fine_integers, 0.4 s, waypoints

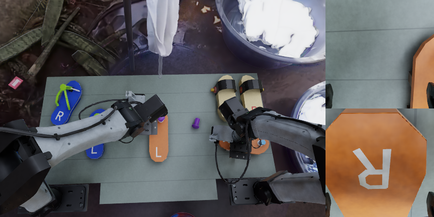R 172 -301 118, -3 -25 -97, 98 -18 1, 97. L 235 75 163, 25 5 -97, -2 -100 -6, 98. Camera 55 3 883, 31 -3 -95, -3 -100 2
17158,-30062,11775,22667,18902,-2823,9714,23473,7535,16262,-30629,365,-3825,9752

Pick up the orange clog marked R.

16769,-30360,11176,22725,18891,-3205,9820,23461,7535,16244,-30629,371,-3802,9820
